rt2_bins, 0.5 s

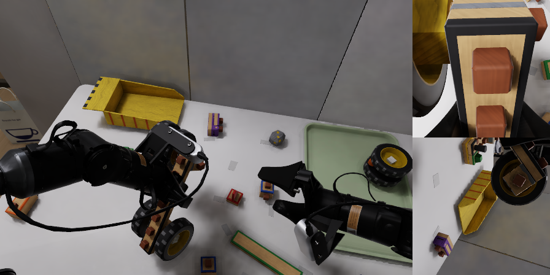R 271 -66 194, 32 88 -36, 1 37 93, 99. L 263 117 165, 39 -35 -85, -49 -86 13, 31. Camera -20 -9 693, 61 14 -78, 22 -97 0

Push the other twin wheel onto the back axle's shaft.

0 165 87 116 86 105 82 0 155 129 127 131 128 140 255
